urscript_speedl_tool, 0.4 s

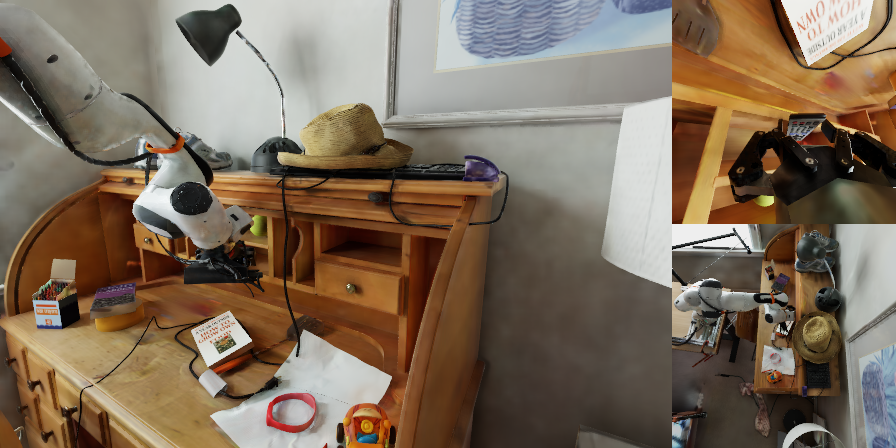R -276 294 854, -4 65 76, -100 0 -5, 70. Camera 464, 0 20 98, 100 0 0

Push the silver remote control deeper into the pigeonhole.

speedl(in_tool([-0.014, 0.032, -0.096, 0.08, 0.03, 0.08]), a=5)
rq_move(91)
